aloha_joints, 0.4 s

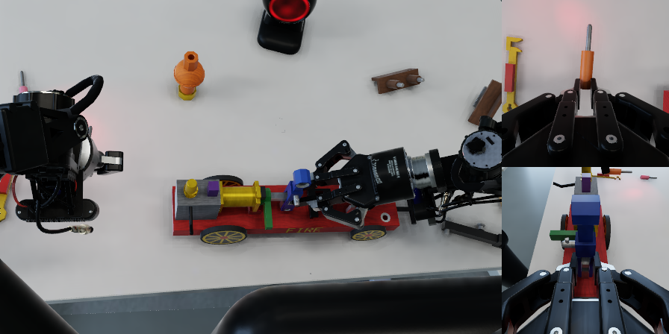R joints 72 -23 -39 73 75 35 -25, 313 -35 98, 1 87 -50, 100 0 1, 20. L joints -82 45 29 -94 -138 17 -28, 368 283 78, 28 -6 -96, -4 -100 5, 15. Camera 3 197 883, 41 -18 -89, -9 -98 16
[-1.438, 0.791, 0.514, -1.644, -2.410, 0.303, -0.485, 0.17, 1.264, -0.395, -0.688, 1.272, 1.314, 0.611, -0.440, 0.23]

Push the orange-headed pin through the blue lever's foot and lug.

[-1.564, 1.026, 0.446, -1.944, -2.397, 0.235, -0.451, 0.00, 1.264, -0.395, -0.688, 1.272, 1.314, 0.611, -0.440, 0.00]
